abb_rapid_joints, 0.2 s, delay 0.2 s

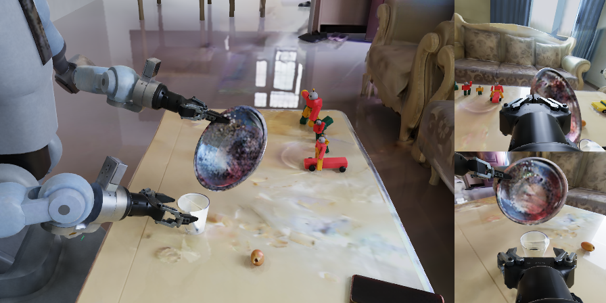R joints -89 61 32 122 15 -27 -23, 403 -156 72, 71 49 -50, 56 -83 0, 91. L joints 46 -53 17 -124 -51 18 -42, 518 27 208, 90 -34 -26, -31 -94 13, 5. Camera 412 -946 656, 10 87 -48, 99 -11 0
T_ROB_R: MoveAbsJ [-89.0,61.2,32.5,121.8,14.7,-26.6,-23.4], vmax, fine, tool0;
T_ROB_R: g_MoveTo 91.5;
T_ROB_L: MoveAbsJ [45.8,-52.9,17.1,-123.5,-51.2,17.6,-41.7], vmax, fine, tool0;
T_ROB_L: g_MoveTo 4.7;

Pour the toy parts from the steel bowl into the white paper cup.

T_ROB_R: MoveAbsJ [-85.5,49.0,41.2,119.4,23.7,-32.5,-31.5], vmax, fine, tool0;
T_ROB_R: g_MoveTo 86.5;
T_ROB_L: MoveAbsJ [45.4,-49.2,4.0,-118.3,-77.4,25.0,-36.4], vmax, fine, tool0;
T_ROB_L: g_MoveTo 0.0;
